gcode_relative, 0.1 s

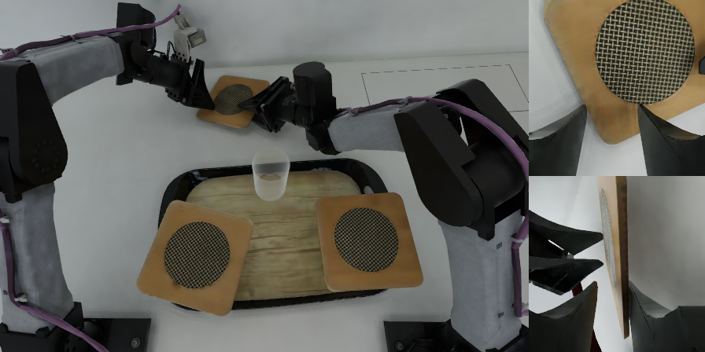R 479 50 41, 59 70 -40, -20 -36 -91, 28. L 511 153 28, 28 -70 -66, -65 -64 40, 49. Camera 72 1 576, 40 1 -92, 1 -100 -1

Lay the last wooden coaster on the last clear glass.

T1 G91 G1 X0.1 Y0.0 Z2.5 A0.0 B0.0 C0.0 S18.1
T2 G91 G1 X-0.2 Y3.8 Z4.5 A0.0 B0.0 C0.0 S49.9
